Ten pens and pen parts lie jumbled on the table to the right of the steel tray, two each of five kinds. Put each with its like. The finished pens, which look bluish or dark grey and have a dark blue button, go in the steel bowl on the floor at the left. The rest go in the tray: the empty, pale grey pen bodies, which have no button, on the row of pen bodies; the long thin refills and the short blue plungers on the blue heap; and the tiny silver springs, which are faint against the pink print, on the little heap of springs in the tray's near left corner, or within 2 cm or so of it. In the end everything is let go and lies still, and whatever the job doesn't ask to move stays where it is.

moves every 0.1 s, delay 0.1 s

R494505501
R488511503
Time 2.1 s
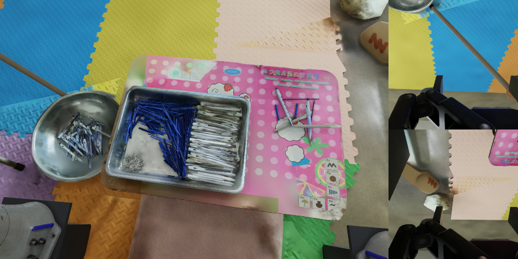C568 R641582314504588548400500510089e611539167 L303583340506587548400503508089e366522210

R474522506498499500500
R462531509497499500500
R447543513494498501500
R438552516491498502500
R433557518489497502500
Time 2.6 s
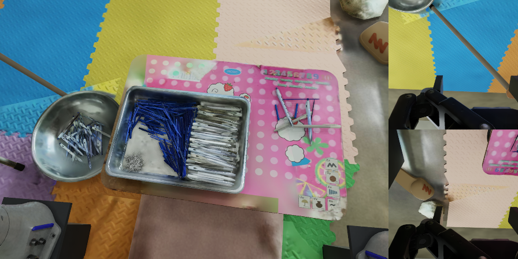C568 R631592315504590543400501507089e613537169 L303583340506587548400503508089e366522210

R431560519488497502500
R430561520487497502460
R429562521487497502460
R429562521486497502460
R428561523486497502460
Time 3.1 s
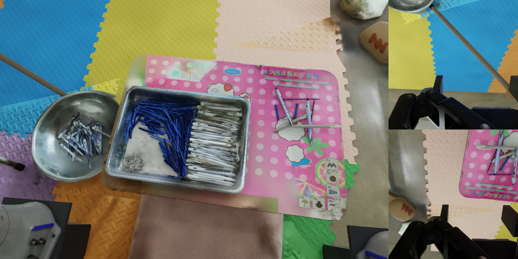C568 R606614319502596529400501502070e616524185 L303583340506587548400503508089e366522210

R426560524486497502460
R425560525485497502466
R425561525485498502475
R425561525485498503486
R432558524487498502495
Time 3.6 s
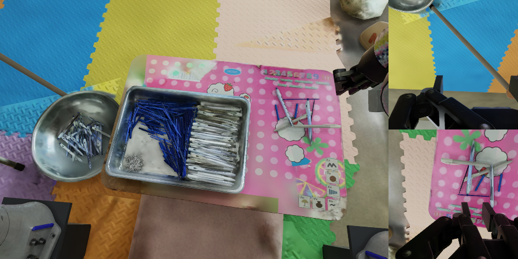C568 R582636323501599513400502497022e612513217 L303583340506587548400503508089e366522210

R439556523489498501500
R451552521492499501500
R458548518495500501500
R470542515
R477537512
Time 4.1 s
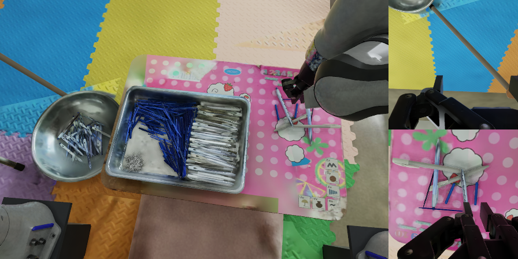C568 R564655328500600500400500494020e608515248 L303583340506587548400503508089e366522210

R485527509
R490520508
R494510508
R497504508
R498500507
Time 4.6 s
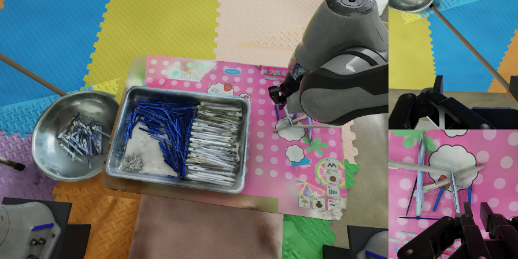C568 R560665329500600498400500494020e607519259 L303583340506587548400503508089e366522210

R499498507
R499498506
R499498506
R499498505
R499499503
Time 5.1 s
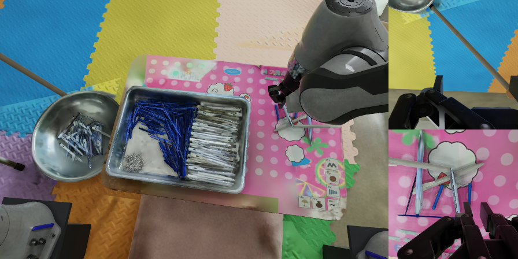C568 R560665330500600499400500494020e607519260 L303583340506587548400503508089e366522210

hold
hold
hold
hold
R500509500
R499516501
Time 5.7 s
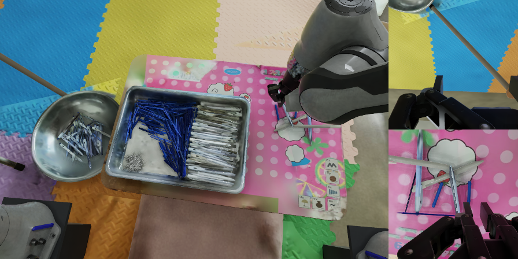C568 R560665330500600500400500495020e607520260 L303583340506587548400503508089e366522210

R499517500
R499519500
R499517501
R498515501
R498513502
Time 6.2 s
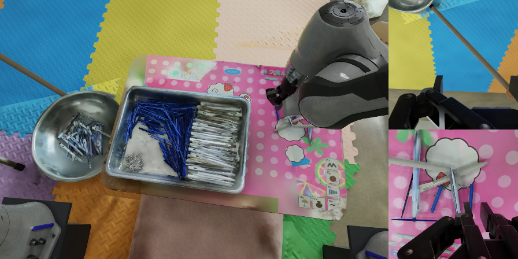C568 R560670330500600500400500495020e606522264 L303583340506587548400503508089e366522210

R498511501
R499511501
R499510501
R499510501
R499507501
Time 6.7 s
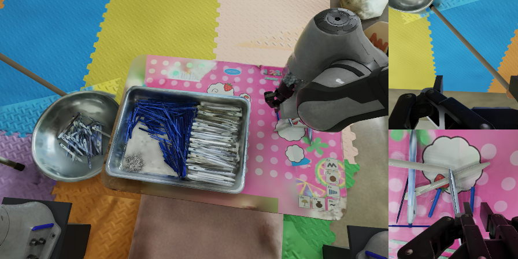C568 R559674330500600500400500495020e605524268 L303583340506587548400503508089e366522210

R499504501
R499501501
hold
hold
hold
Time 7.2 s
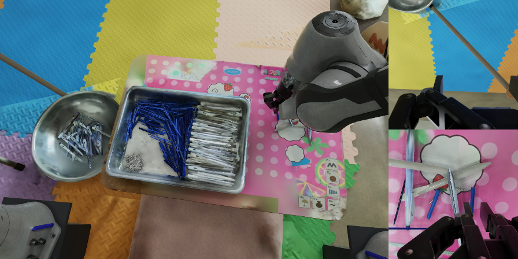C568 R559676331500600500400500495020e605525269 L303583340506587548400503508089e366522210

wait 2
R500503500
R500506501
R500508501
R500509502
R499510502
R499508502
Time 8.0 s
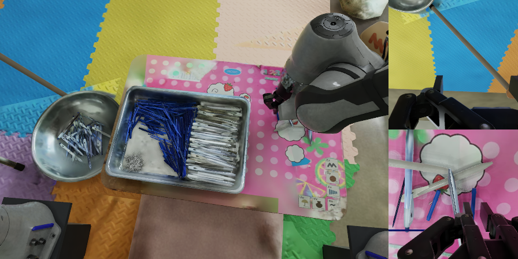C568 R559678331500600500400500495020e605525270 L303583340506587548400503508089e366522210

R499507501
R499505501
R499504501
R499504501
R499504501
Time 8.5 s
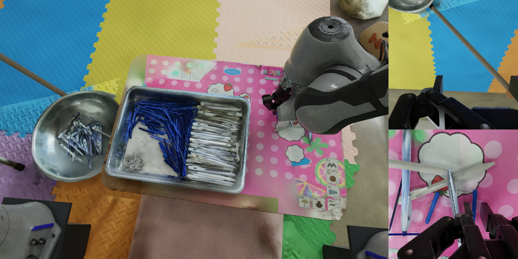C568 R559680331500600500400500495020e604527272 L303583340506587548400503508089e366522210

R499504501
R500504501
R500503501
R500503501
R499503501
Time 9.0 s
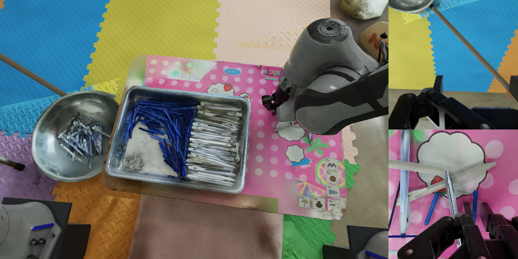C568 R559681331500600500400500495020e604527273 L303583340506587548400503508089e366522210

R499504501
R499504500
R499504500
R500500500
hold
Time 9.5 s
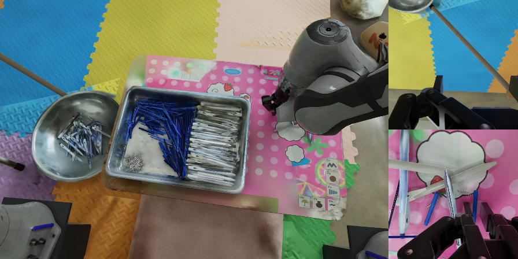C568 R559681331500600500400500495020e604527273 L303583340506587548400503508089e366522210

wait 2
R500500500500500500480
R500500500500500500480
R500500500500500500484
R500500500500500500494
hold
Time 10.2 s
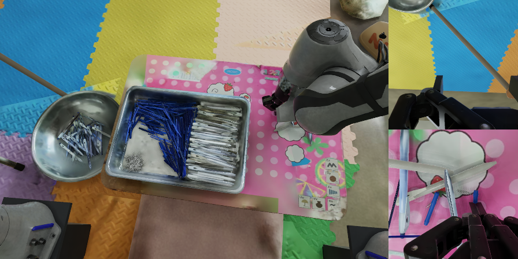C568 R559681331500600500400500495005e604527273 L303583340506587548400503508089e366522210

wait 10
R500492500 L506505502
R500484500 L512510504
R499466499 L526520508497503501500
R498450498 L538527513496506501500
R489439492 L552537518492510502500
R481434486 L560545521489513503500
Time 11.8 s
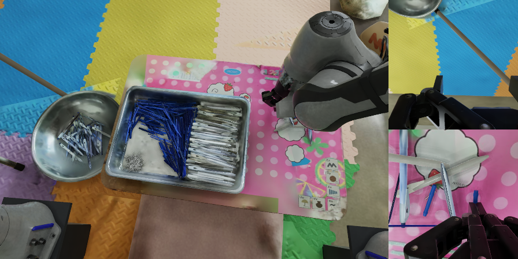C568 R558675333499600501400499496005e604525270 L310589341509589545401504513089e367521211

R463446478 L565551524487515505500
R447461472498498499495 L565554526486516507500
R433478467497499499495 L565555526486517508500
R423490465497500499495 L564555526486517509500
R419496466496501499495 L563555526486517509500
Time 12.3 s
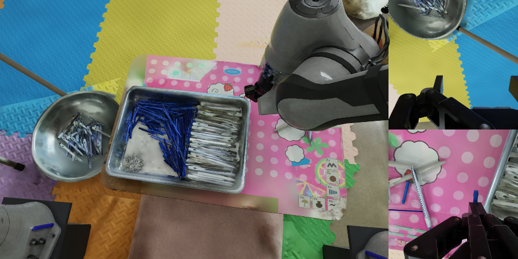C568 R540659327499600503400499494005e602520259 L336607349514595527406504534089e366517221

R418500470497501499495 L563555526486517510500
R418502474497500498495 L561554526487516511500
R418503476497500498495 L561554526487516511500
R419503477497500498495 L555549526489514510500
R421503478497501498495 L549544526490512509500
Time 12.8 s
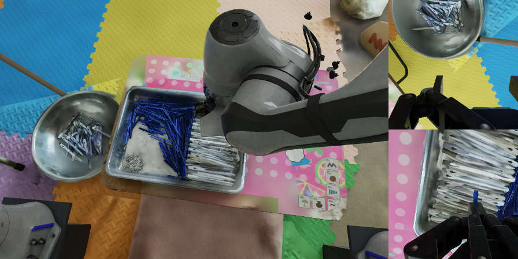C568 R509658314498600502400498493005e592524262 L362627355508599508416502555089e369513241

R429509481498501498495 L540535525493508507500
R436515484498501498495 L534529523496505505500
R453527491498501497495 L526521520498502503500
R467537496499501497495 L520515516
R483539502499501497495 L512508513
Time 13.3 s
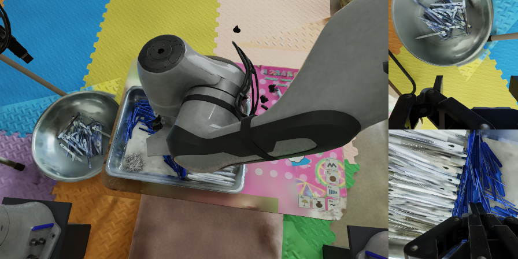C568 R484662306498600500400498493005e579534267 L376640360500600500423500564089e377513258

R491537504 L508503510
R495527505 L505500509
R496519505 L505498508
R496509504 L505498508
R496502503 L505499507
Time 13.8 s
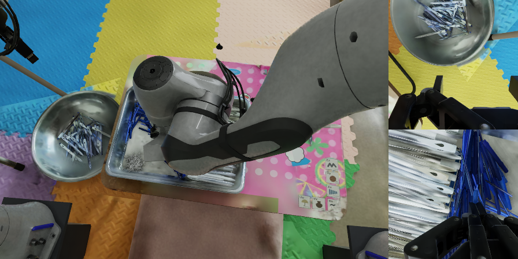C568 R482675306500600499400500494005e573542272 L377641362500600499423500564089e378513261

R496499502 L505500506
R497497502 L504501504
R498498501 L502501503
hold
hold
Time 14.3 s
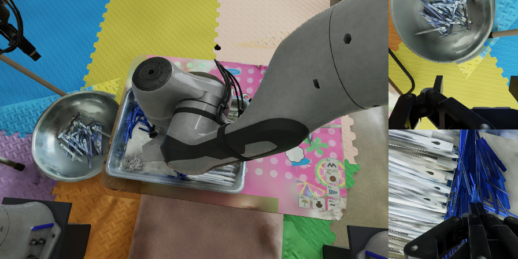C568 R481675306500600499400500494005e572542272 L378641363500600500423500563089e379513262

hold
hold
hold
R501500500500500500514
R501499500500500500514
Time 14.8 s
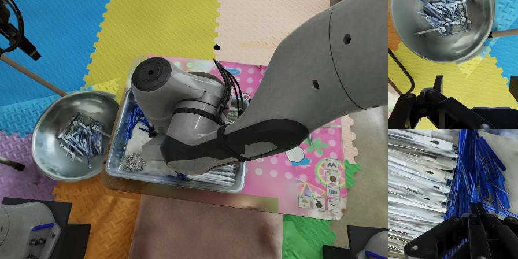C568 R481675306500600500400500494005e572542272 L378641364500600500422500563089e379514263

R501499500500500500513
hold
R501490500
R501481500
R506464501
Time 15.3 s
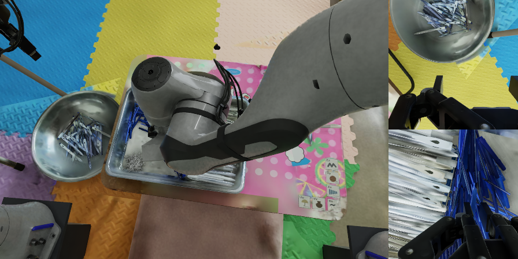C568 R481675306500600500400500494019e573542271 L378641364500600500422500563089e379514263

R512449502499499499500
R531448505499492499500
R548453508498486499500
R572470513497476499500
R590485516496468499500
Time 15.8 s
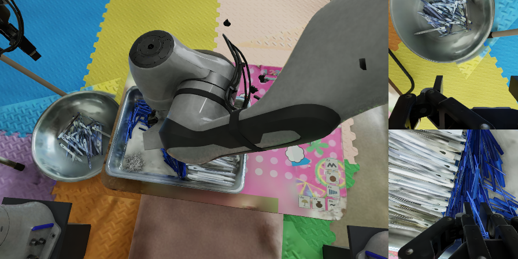C568 R485661312500600503401500487019e579535269 L378641364500600500422500563089e379514263

R599494517496463499500
R600498517497461501500
R598498516497460502500
R596497515498459502500
R594496515499459502500
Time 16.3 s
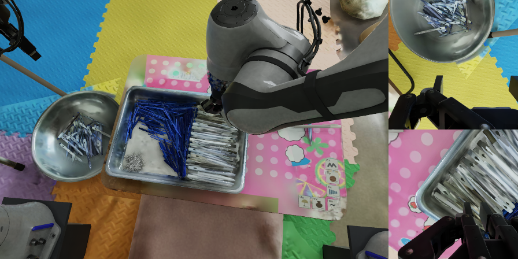C568 R520660325502600500416502446019e595526267 L378641364500600500422500563089e379514263

R592496516499458502500
R590496516499459502500
R587496517500459503500
R580500516500463503500
R573503515500465503500
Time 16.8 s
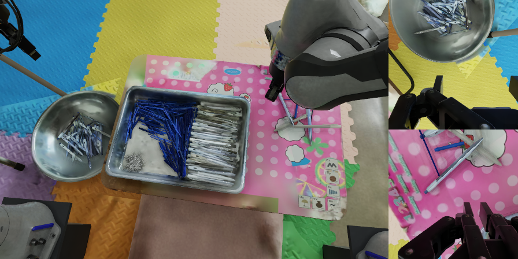C568 R554661336502600499453500412019e607521263 L378641364500600500422500563089e379513262

R559511511500473503500
R549518509500480503500
R531525504501488503500
R518531502501492502500
R507530500501495502500
